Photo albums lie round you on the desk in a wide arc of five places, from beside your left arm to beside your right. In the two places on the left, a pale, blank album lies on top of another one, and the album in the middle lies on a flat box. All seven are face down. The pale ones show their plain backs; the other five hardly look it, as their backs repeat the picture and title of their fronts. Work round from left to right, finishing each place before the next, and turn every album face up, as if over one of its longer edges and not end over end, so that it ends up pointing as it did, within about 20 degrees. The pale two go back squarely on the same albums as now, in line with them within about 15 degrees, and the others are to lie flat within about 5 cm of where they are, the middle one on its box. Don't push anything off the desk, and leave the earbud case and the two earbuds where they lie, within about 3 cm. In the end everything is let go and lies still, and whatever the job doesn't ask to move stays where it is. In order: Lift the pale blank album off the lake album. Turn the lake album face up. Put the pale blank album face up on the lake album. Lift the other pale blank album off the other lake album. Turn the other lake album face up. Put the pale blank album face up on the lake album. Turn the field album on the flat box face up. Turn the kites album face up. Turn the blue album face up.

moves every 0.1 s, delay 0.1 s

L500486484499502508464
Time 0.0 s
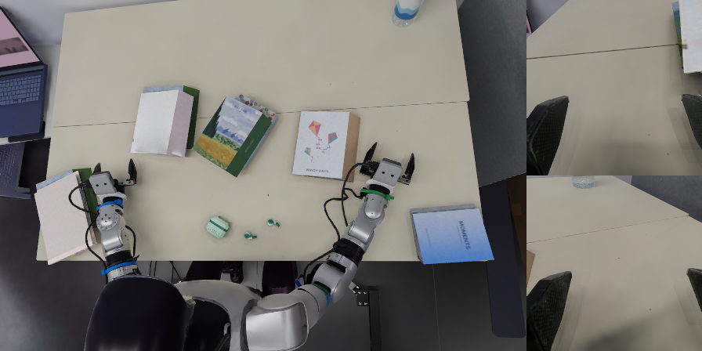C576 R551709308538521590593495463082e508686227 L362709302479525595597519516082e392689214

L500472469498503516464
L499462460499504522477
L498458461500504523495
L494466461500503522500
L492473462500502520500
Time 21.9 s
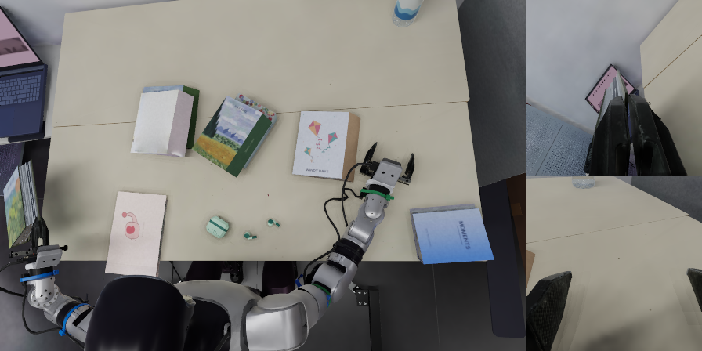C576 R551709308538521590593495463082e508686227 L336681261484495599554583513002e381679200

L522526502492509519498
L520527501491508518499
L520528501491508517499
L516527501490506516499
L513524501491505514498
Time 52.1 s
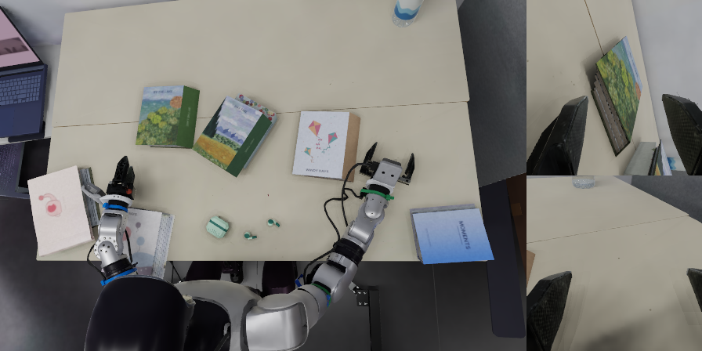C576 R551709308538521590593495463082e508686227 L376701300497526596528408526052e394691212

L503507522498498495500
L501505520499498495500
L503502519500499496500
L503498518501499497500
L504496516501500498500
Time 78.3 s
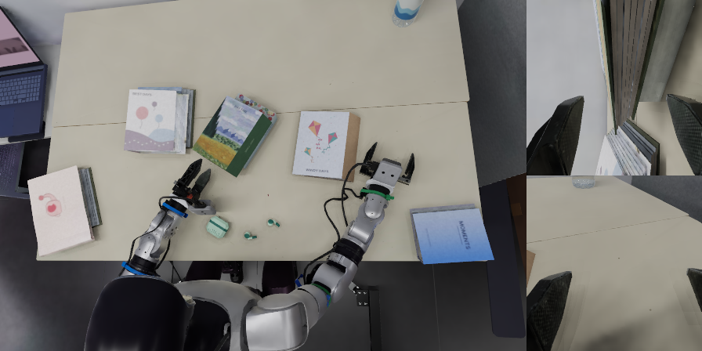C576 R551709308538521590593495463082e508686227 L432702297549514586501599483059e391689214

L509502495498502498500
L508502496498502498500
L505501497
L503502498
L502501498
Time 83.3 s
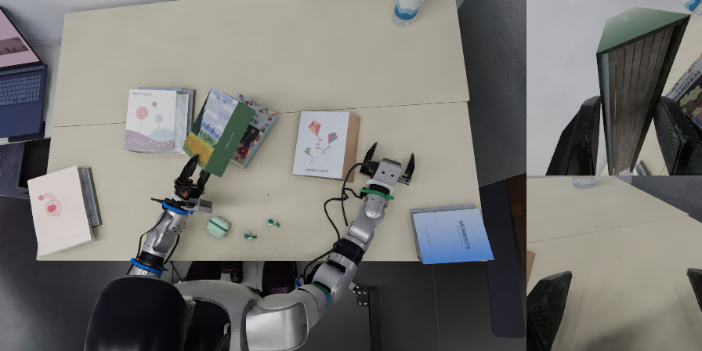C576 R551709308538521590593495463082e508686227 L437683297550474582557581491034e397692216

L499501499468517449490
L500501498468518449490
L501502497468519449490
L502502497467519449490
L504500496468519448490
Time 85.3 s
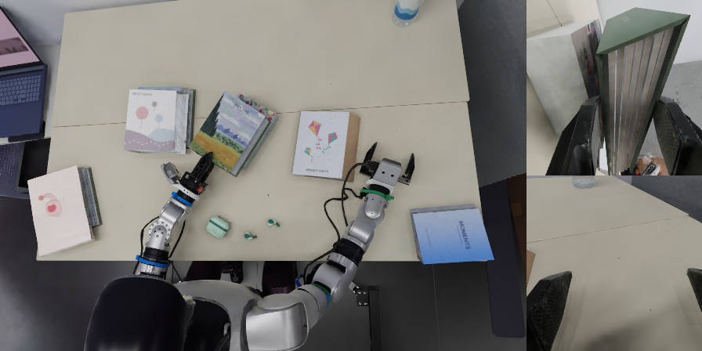C576 R551709308538521590593495463082e508686227 L436699304550503587515401495034e401693218

L503507499495501497490e510503499
L501509499495501499490
L501509498496502500490
L501508498497502500527
L501508497498501501527
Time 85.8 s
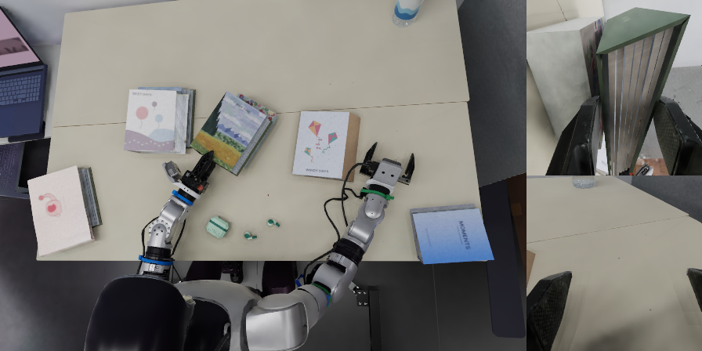C576 R551709308538521590593495463082e508686227 L437700305550506586511401500035e404693219

L501505497499501500523
L502502497501501500505
L502502497
L502502497
L502503497
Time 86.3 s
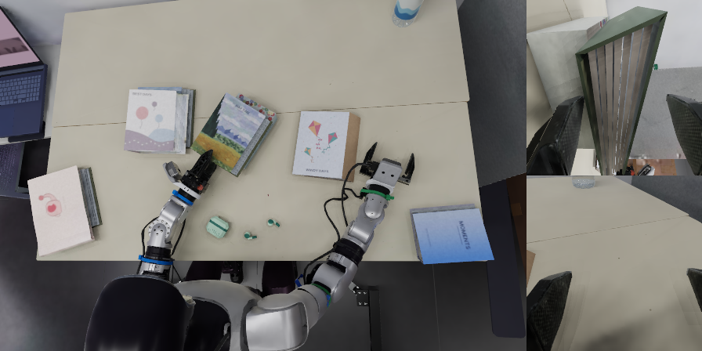C576 R551709308538521590593495463082e508686227 L437701305550506586511401501059e404693219

L502503497
L502502498
hold
hold
hold
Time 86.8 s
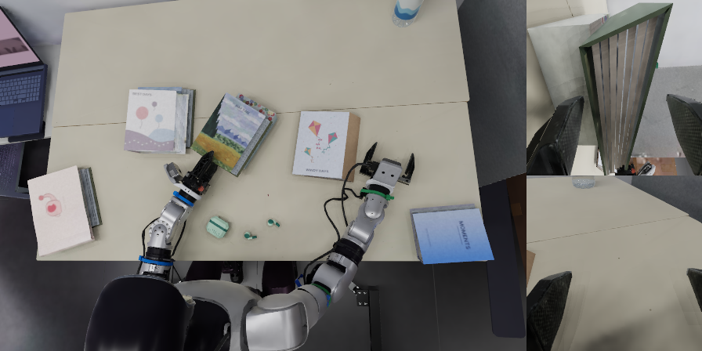C576 R551709308538521590593495463082e508686227 L437701304551506586511401501059e403693217

R497488497500497493500 L492500488
R495476495500495485500 L484501476
R491468495500493479500 L478491474502499502500
R490465497500493478500 L476480481506498503500
R486470496500493478500 L475472489508496507500
R483474495499493478500 L474470494509494509500e497498486
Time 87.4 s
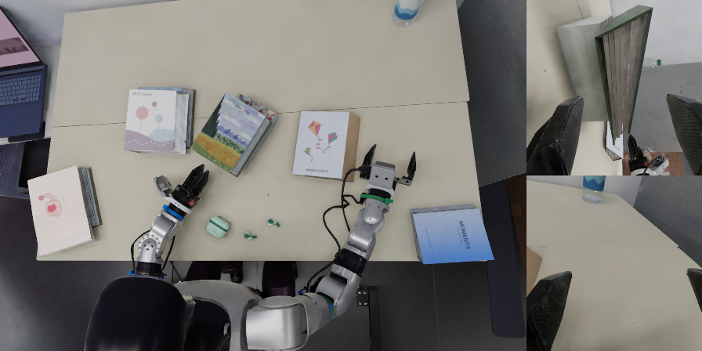C576 R549700306534513593592474470082e510686220 L430701295550508586516401500059e399692209

R477480494498493478500 L473467496510493510500e499498489
R474482494496493478500 L471468497509493512500
R468488494495494478500 L471470496509494513500
R463491493495494478500 L472470496509494512500
R461495492495495478500 L481480497506495507500
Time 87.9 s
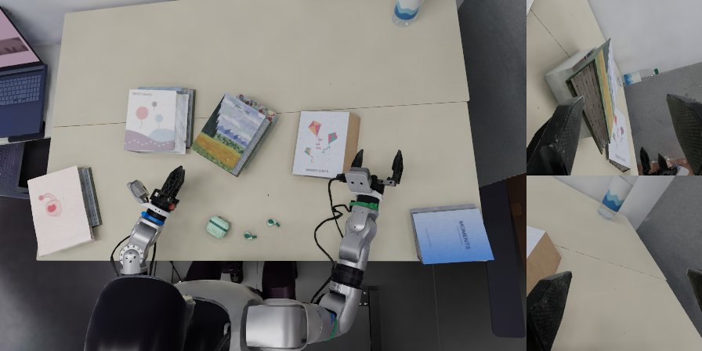C576 R538693303527508596581445482082e511685212 L419688293542505591533406490059e397691204

R460497492495495479500 L489488499503497503500
R461498493494495479500 L494495500
R462499492494495478500 L495498500
R462500491494495478500 L496498500e506502500
R461500491495495478500 L496498500e507503500
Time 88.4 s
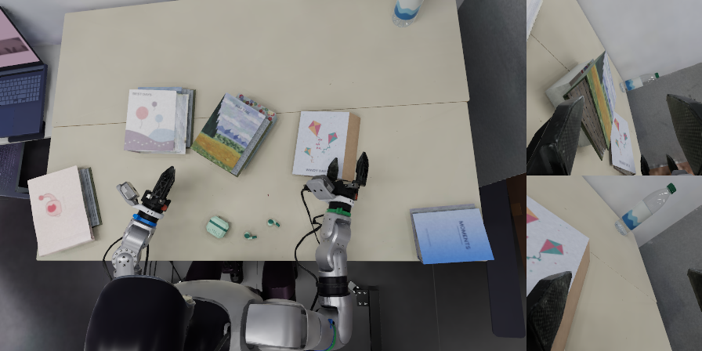C576 R520692300520509598561421495082e510685207 L416684292539503592537408487059e395690203

R461502491495495478500 L497499500
R462505491495495478500
R464510491491497479500
R466513492488498481500
R470515492487499483500
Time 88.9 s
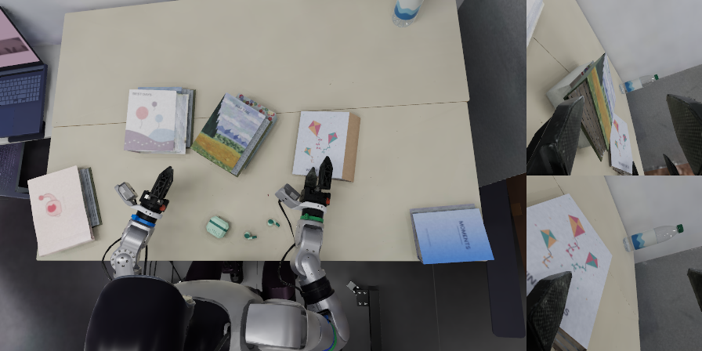C576 R502694297515514598534406508082e508686206 L415684292539503592537408487059e396691203

R475516492488500486500
R480514493490500489500
R485513495491500491500
R489511495493500492500
R491509496495501494500
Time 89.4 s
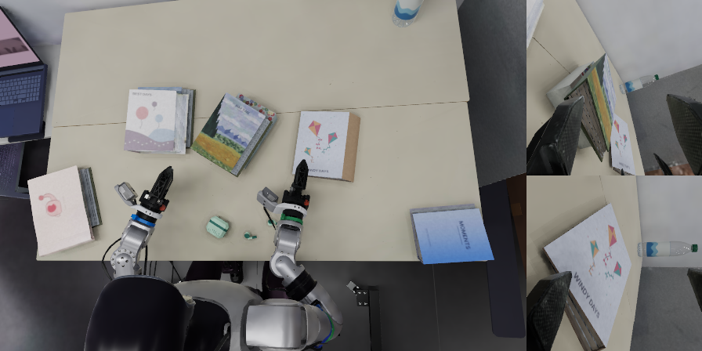C576 R492700295516527595517404524082e505689211 L415684292539503592537408487059e397691203

R492508496496501495500 Le506503501
R493506497496501495500 Le507503501
R493506497496500495500
R493505498497500496500
R493505498497500496500
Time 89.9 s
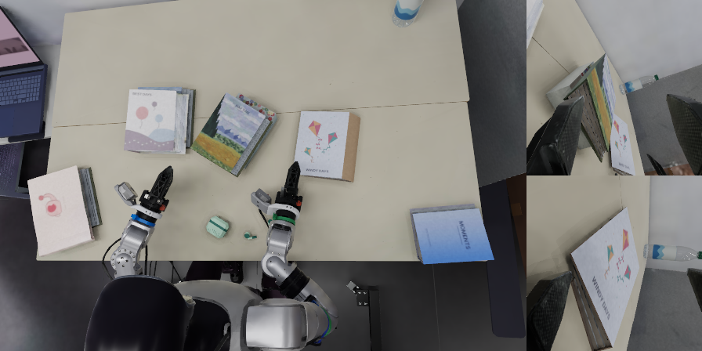C576 R489703294518532593510405531082e503690213 L415684292539503592537408487059e398691204

R496503498
R498501498
hold
hold
hold
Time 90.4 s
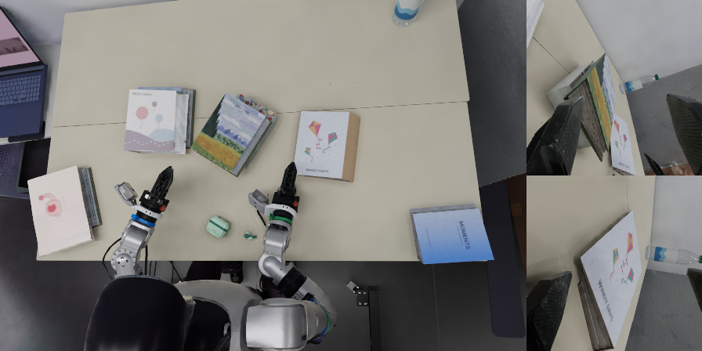C576 R487704294518534592507406533082e502690214 L415684292539503592537408487059e398691204

R501505504
R503510509
R504509513
R504506514
R503502514
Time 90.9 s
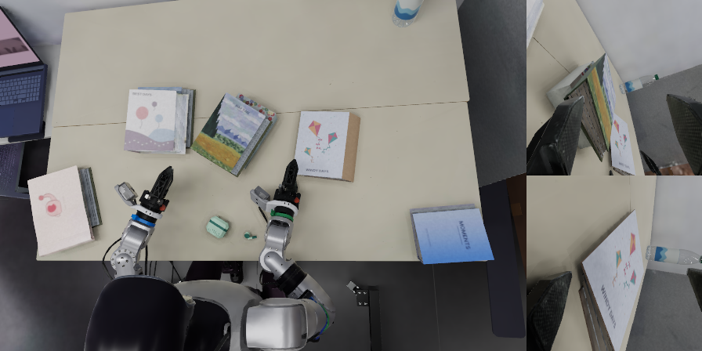C576 R488706296519533593507406532082e501690215 L415684292539503592537408487059e398691204

R503502514
R502502509499501501460
R502502504499501501460
R501500501501501501460
R501498502501500501460
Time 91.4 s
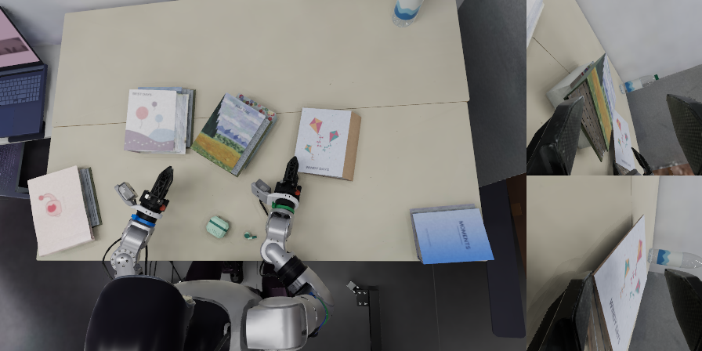C576 R488708300518534592507406534043e501691218 L415684292539503592537408487059e398691204

R501497502501500500463
R501497501501500500480
R501498501501501500494
R501498501501501500494
R501499500501500500494
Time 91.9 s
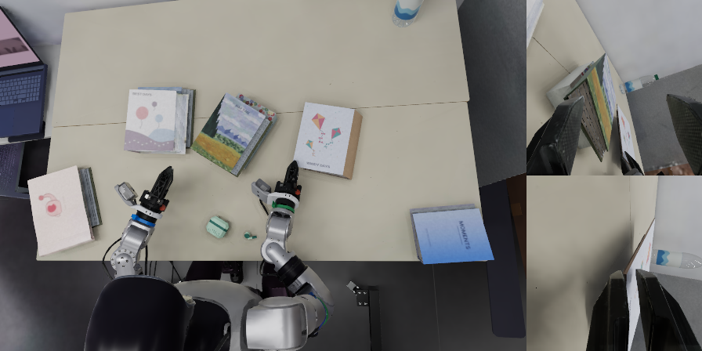C576 R488707301518534592507406533007e501691218 L415684292539503592537408487059e398691204

R502484501507503504494
R503469501512505509494
R504458501517507513495
R504455501518507513495
R503470501512505509500
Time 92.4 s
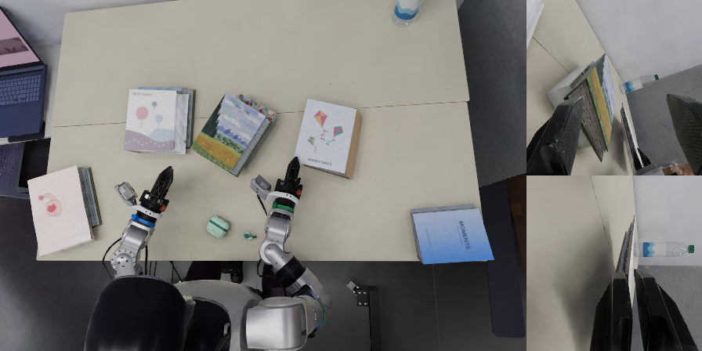C576 R490697301522522595519404518003e500691218 L415684292539503592537408487059e398691204

R501486500506502504500
R499495500
R498497500
R498497500
R498497500
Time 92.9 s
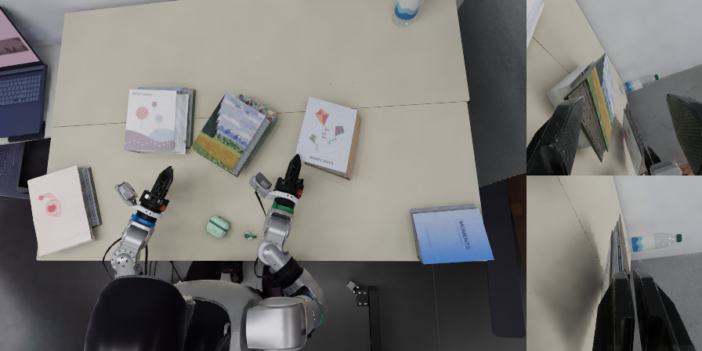C576 R491692301524517595525404511002e498691217 L415684292539503592537408487059e398691204

R499498500
R498498500
R499498501
R499498501
R499498501
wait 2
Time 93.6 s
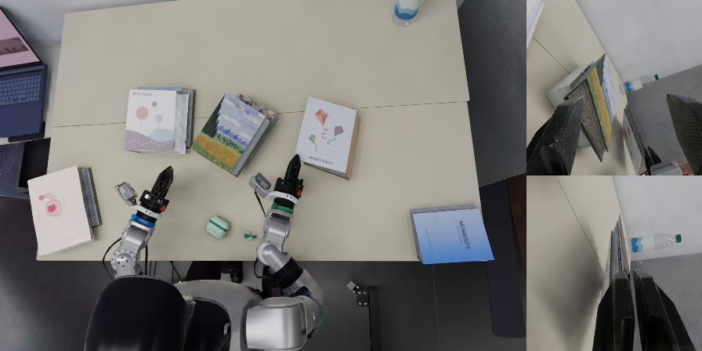C576 R491692301524517596525404511002e498691217 L415684292539503592537408487059e398691204

R510494502504498505498
R520489503508496511498
R528487505510494516498
R528486506511494518498
R528483507512494518498
R529482506512494518498
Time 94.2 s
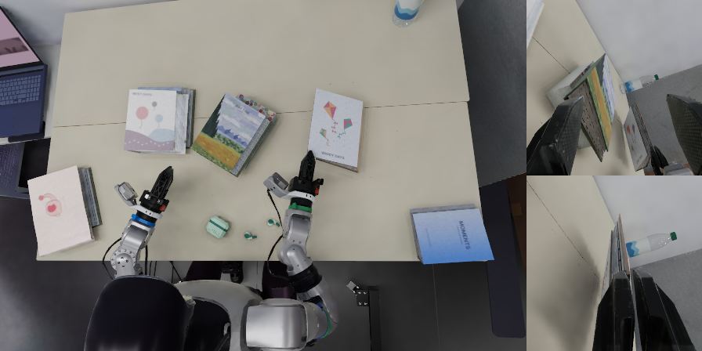C576 R499688303515509598540408502002e505689213 L415684292539503592537408487059e398691204

R531483505512494518498
R533485505512495518498
R533484505512495518498
R534483505512495518498
R534483504512495518498
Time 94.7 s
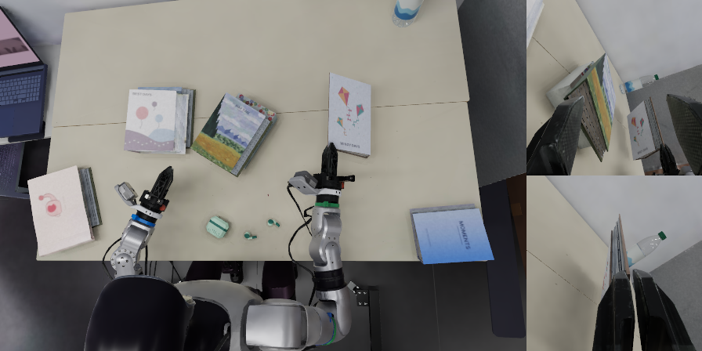C576 R511681305506495600561421492002e510686211 L415684292539503592537408487059e398691204

R534481504513495519498
R525486502510494534498
R515491500506492549498
R508495498504490559498
R506494498504490561498
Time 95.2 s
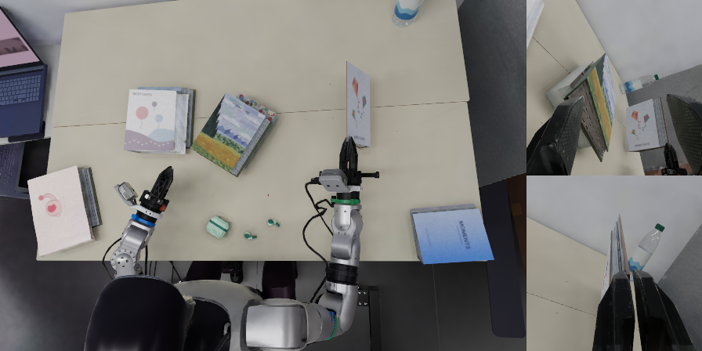C576 R520678307503486599586450490002e511686213 L415684292539503592537408487059e398691204

R504492498505489562498
R501494499505489563498
R501491499506489562498
R500491499506488562498
R500499491503492549498
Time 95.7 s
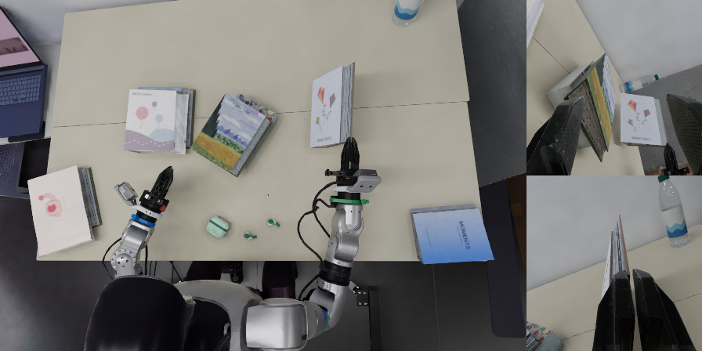C576 R521680307505489599589545501002e505689214 L415684292539503592537408487059e398691204

R499507484500496536498
R499512479497499526498
R499512480496499524498
R498512480497499523498
R498513480497500523498
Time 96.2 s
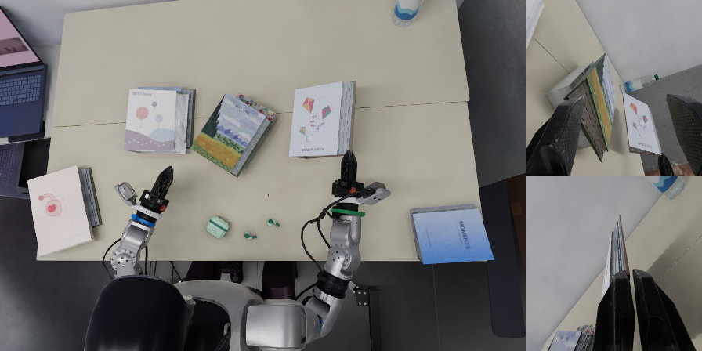C576 R521688300507500600558581496002e502690209 L415684292539503592537408487059e398691204

R500516482497500523498
R502516485497500523498
R505517490496501522498
R506519493495502521498
R506514495497503517498
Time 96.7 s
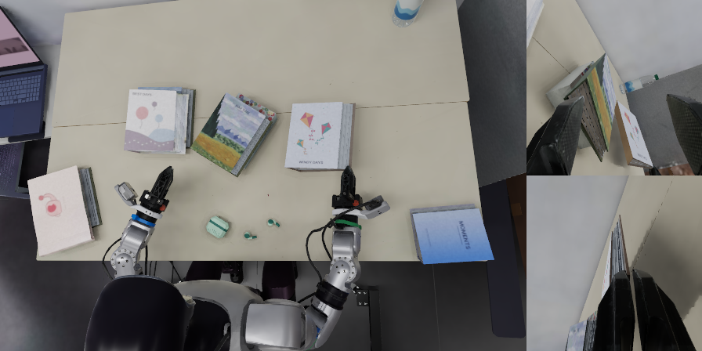C576 R521699294508515599533593483002e500690204 L415684292539503592537408487059e398691204

R505510497499502514498
R505506498500502511498
R504504499501501509498
R504504499501501508498e495503506
R505505499500501507498e494503506
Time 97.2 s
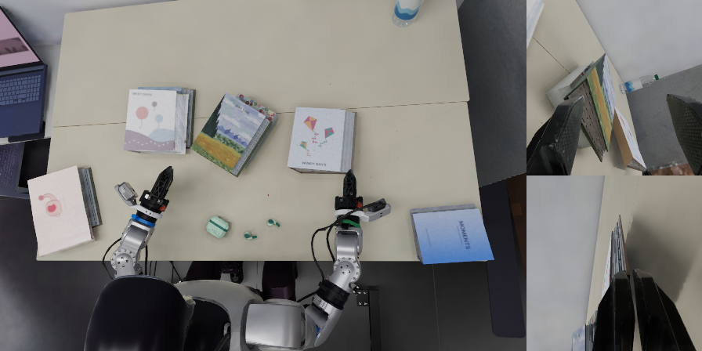C576 R523704293508522597518596477002e499690205 L415684292539503592537408487059e398691204

R505506497499501507498
R505507496499501506498
R505507496499502506498
R504506496499501505540
R503504496499501503540
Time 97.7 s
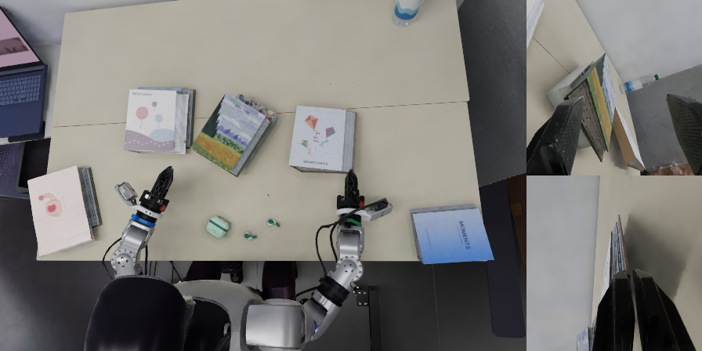C576 R524707293508525597512596474007e498691207 L415684292539503592537408487059e398691204

R502499498502500503540e497501501
R501497498503500503540e497501501
R501498498502500502534
R500498498502500501519
R500498500502500501505
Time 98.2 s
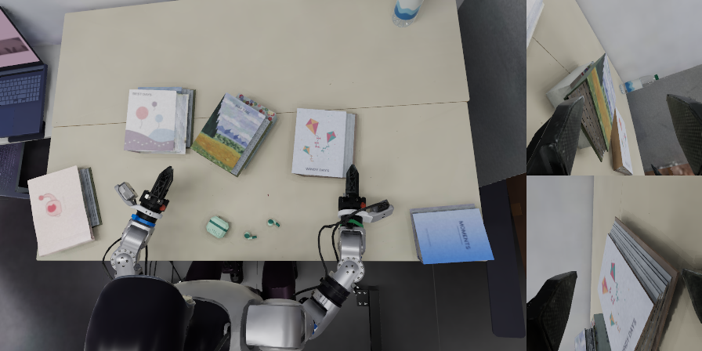C576 R524707293508526596510596473077e498691208 L415684292539503592537408487059e398691204

hold
hold
hold
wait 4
R502501493494499496500
R504502485487497491500
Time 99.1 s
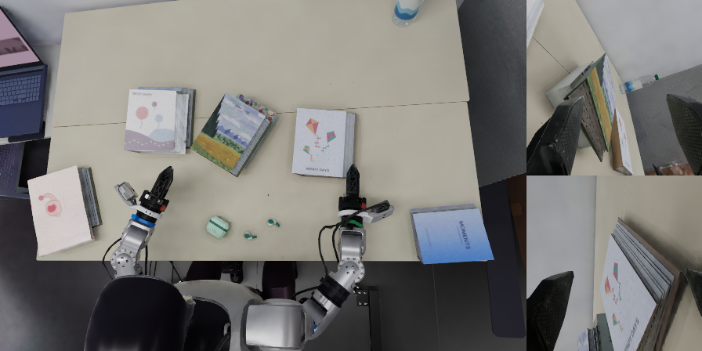C576 R524707293508525596510596474079e498691207 L415684292539503592537408487059e398691204

R508498482486497485487
R512493484489499482487
R516488488493501479492
R521485489495503477500
R522484490497504476500e500499496
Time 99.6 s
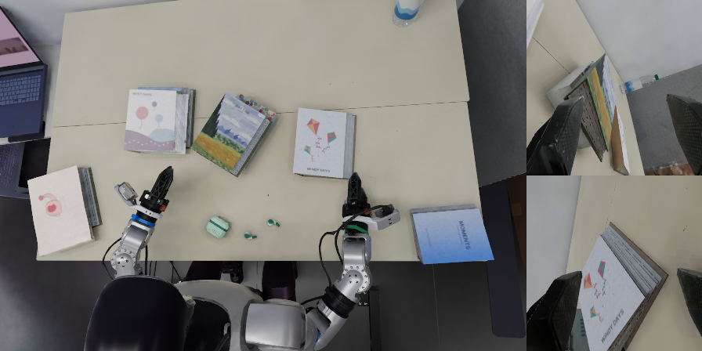C576 R528705287512536593531587462066e501689203 L415684292539503592537408487059e398691204

R521486491498505475500e497500496
R520489491498505475500
R519490491497505475500
R519493491492505478500
R519495492487505481500
